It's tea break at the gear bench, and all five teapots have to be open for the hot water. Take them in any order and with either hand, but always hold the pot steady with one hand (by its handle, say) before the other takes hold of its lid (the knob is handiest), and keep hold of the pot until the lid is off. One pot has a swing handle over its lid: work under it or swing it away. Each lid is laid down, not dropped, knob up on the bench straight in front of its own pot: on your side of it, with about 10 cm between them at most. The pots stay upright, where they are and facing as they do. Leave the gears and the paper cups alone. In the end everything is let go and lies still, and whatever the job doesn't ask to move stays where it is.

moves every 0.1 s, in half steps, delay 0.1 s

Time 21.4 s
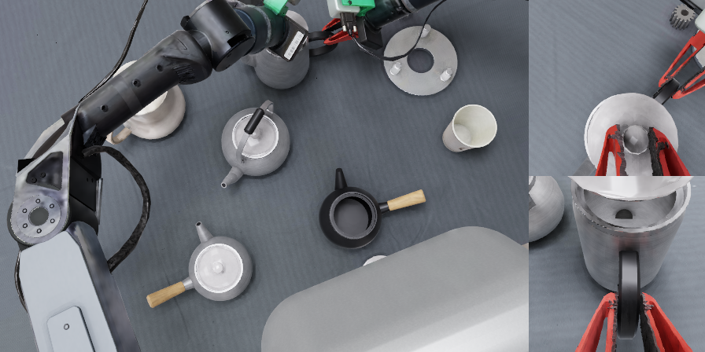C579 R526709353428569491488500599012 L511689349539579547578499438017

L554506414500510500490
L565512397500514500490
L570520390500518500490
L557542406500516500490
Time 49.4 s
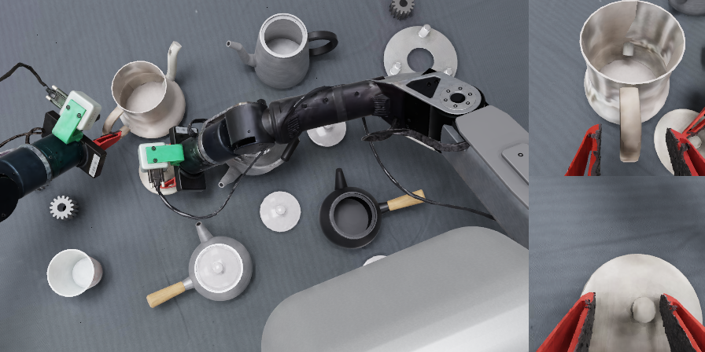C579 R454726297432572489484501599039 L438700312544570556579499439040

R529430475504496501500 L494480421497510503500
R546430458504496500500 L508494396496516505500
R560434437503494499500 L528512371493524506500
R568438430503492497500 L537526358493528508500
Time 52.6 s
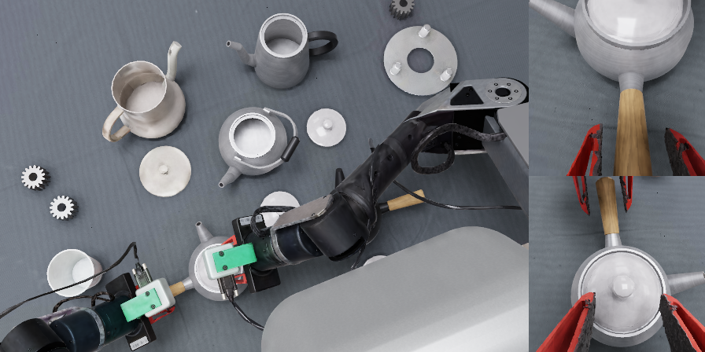C579 R483708257436575484474498597039 L460718245555579526543500410037

R494504493 L503502503501500498465
R493500495 L501502503500500500478
R495500496 L501502503500500500481
R495500496 L504502501500500500481
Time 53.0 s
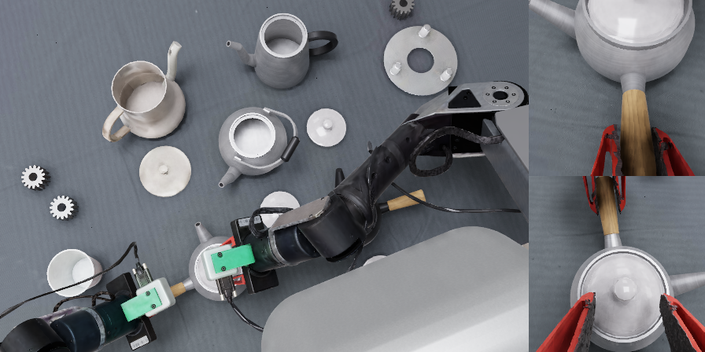C579 R482709257436575484474499597039 L460718245555579526543500410020

R495498496 L502502501500500500481
R497498497
hold
hold
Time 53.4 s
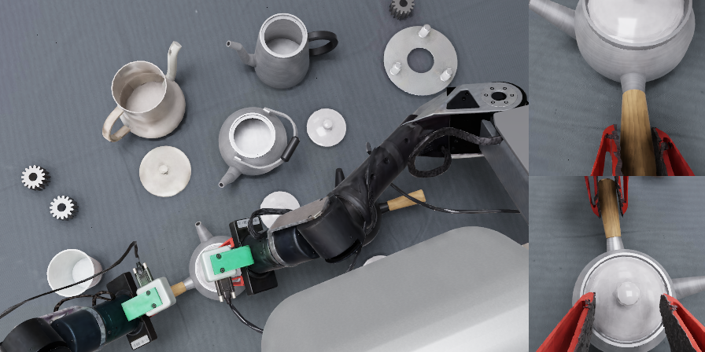C579 R482709256436575484474499597039 L461718245555579526543500410020

hold
R496508500
R492516499
R493518497499500497495
R494512493498500499495
R495506496498500499463
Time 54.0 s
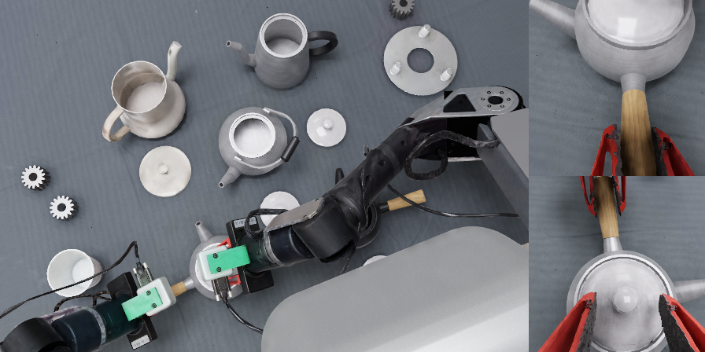C579 R480711257436575484474499597037 L461718245555579526543500410020

R500504496498500499465
R501502498500500500479
R503500499500500500485
R503486499500500500485
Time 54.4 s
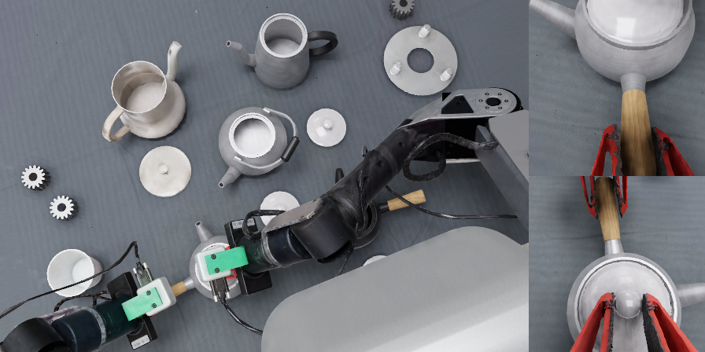C579 R480711256436575484474499597016 L461718245555579526543500410020

R503474499501500498485
R500460500
R498454499
R497468503
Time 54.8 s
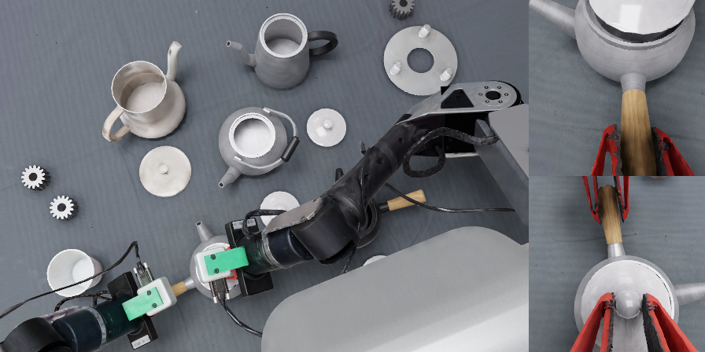C579 R480707256437576483475500597016 L461718245555579526543500410020

R499486504
R499496502
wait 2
R505496487
R508496473
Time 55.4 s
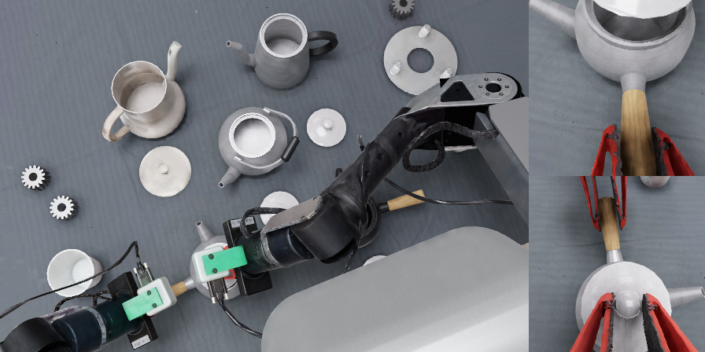C579 R480705256437576484474499597016 L461718245555579526543500410020

R516490436
R524488404
R526502388495496502490
R523518391495496502490
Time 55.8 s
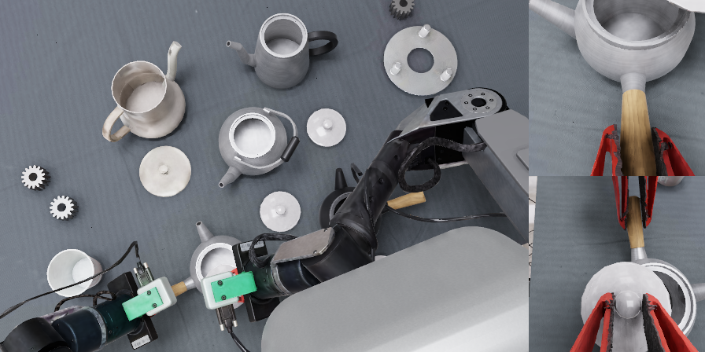C579 R484703246437576486475497597016 L461718245555579526543500410020

R521552412
R519572424494498500490
R517584449493500497490
R514586469493502495490
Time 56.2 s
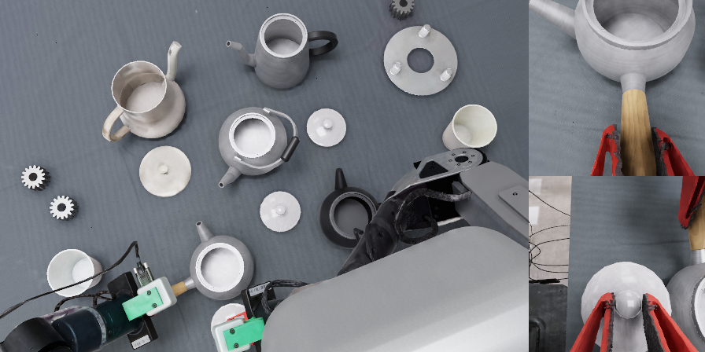C579 R486712231436575484473497596016 L461718245555579526543500410020

R511572489497504497490
R510558497
R510538497
R506526500
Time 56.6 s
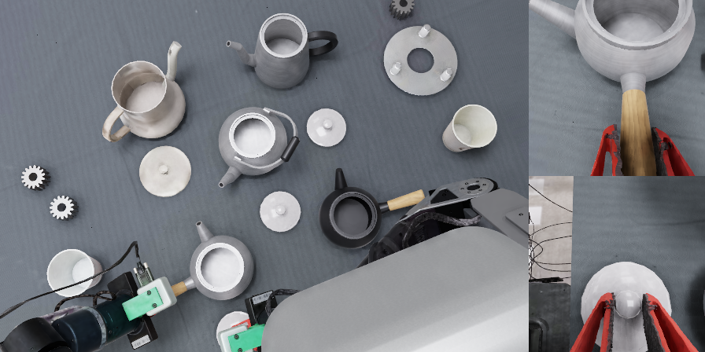C579 R487723229436575483474499596016 L461718245555579526543500410020

R504514501498500499525 L500500500500500500521
R505510504499500497525 L500500500500500500521
R507510505501500498520 L499498502500500500517
R505508504 L500496504
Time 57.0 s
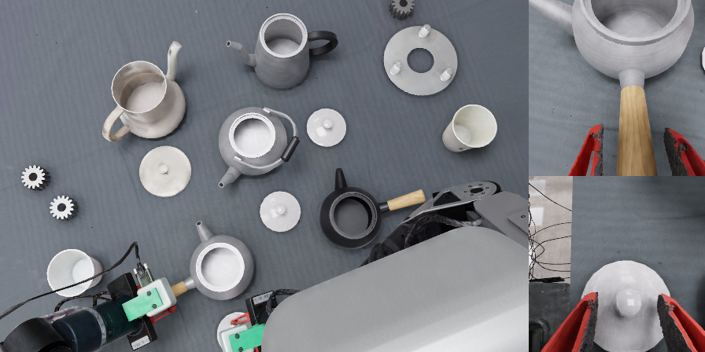C579 R487725228436575483473500596038 L461718245555579525543499410038

R505506504 L501496503
R503506503
R503504503
hold
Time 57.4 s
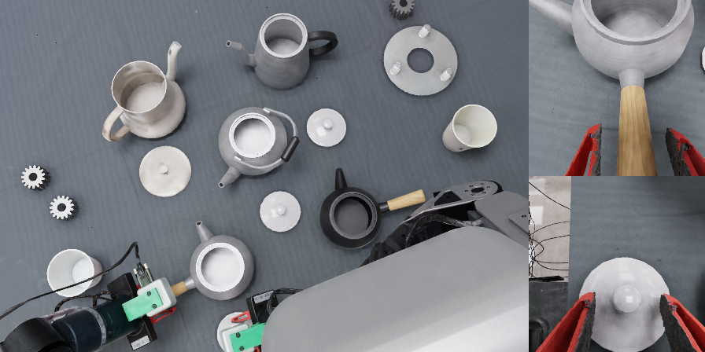C579 R487726229436575483473500596040 L461718245555580525543499410040

hold
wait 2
R504492501 L496488499
R508484501 L491476496
R518460505 L478446491
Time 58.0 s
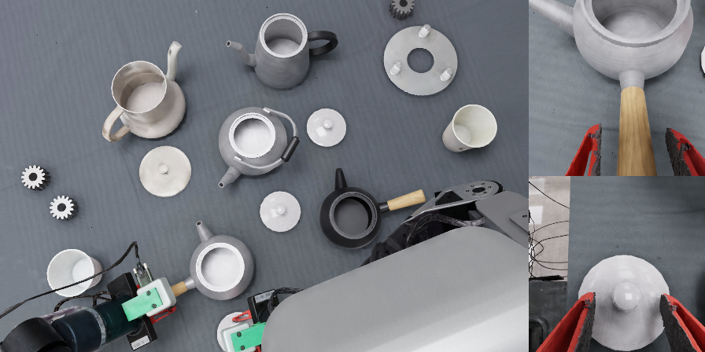C579 R488725229436575483473499596040 L461717245556579525543499410040

R526444510 L465422486
R529440513 L464416488
R528448515 L469424490
R523466513 L483446494
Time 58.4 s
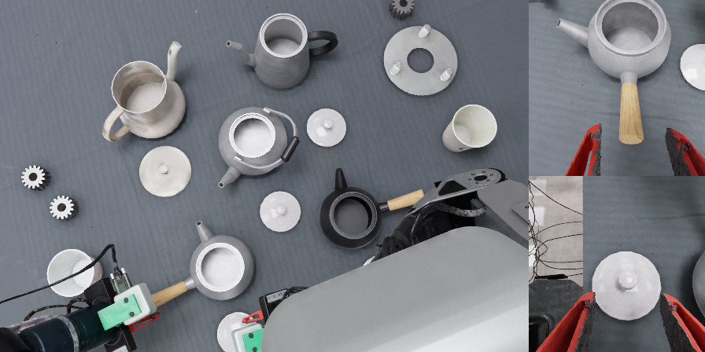C579 R493716229436575483474500596040 L456703243556579525542499409040

R517480511 L488464498
R510492506 L494482498
R505498504 L498492499
hold
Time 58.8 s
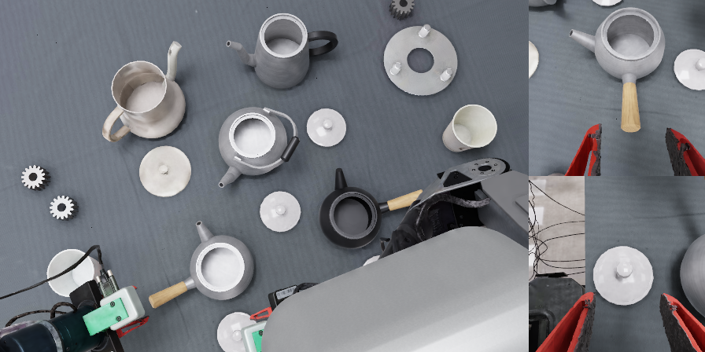C579 R495712231436575483473499596040 L454697242555579526543499410040

hold
hold
hold
hold
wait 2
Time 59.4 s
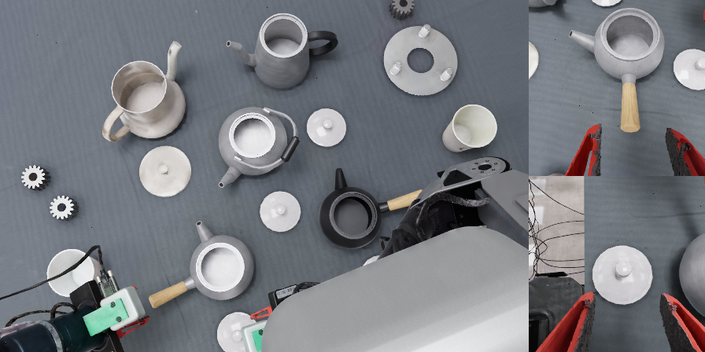C579 R496712231436575483474499596040 L454697242555579526543500410040

hold
hold
hold
hold
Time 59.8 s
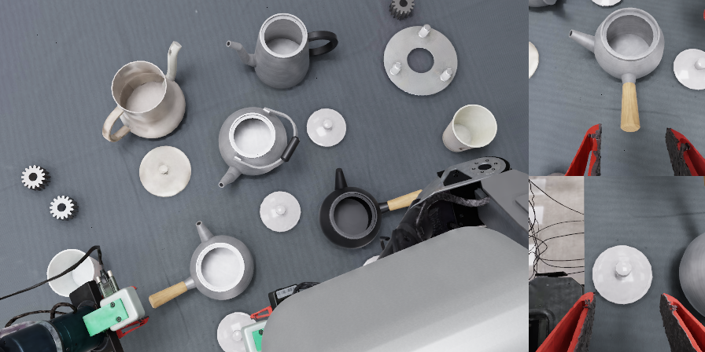C579 R496712231436575483474499596040 L454697242555579526543500410040

hold
hold
hold
hold
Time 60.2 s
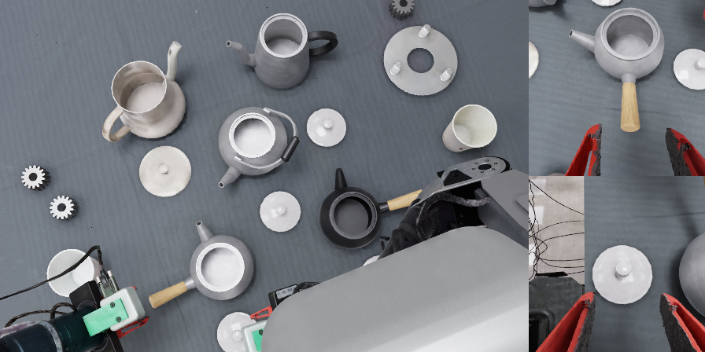C579 R496712231436575483473499596040 L454697242555579526543500410040

done
